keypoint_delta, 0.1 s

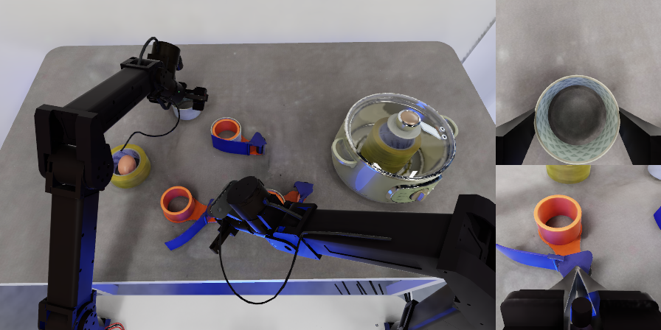R -66 621 248, -61 68 41, 56 0 83, 0. L -180 645 590, 13 86 49, 97 -2 -23, 79. Camera 687, 0 86 51, 100 0 0

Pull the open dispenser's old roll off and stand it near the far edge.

R502505499505505496506505496 L500511503454501513532497492
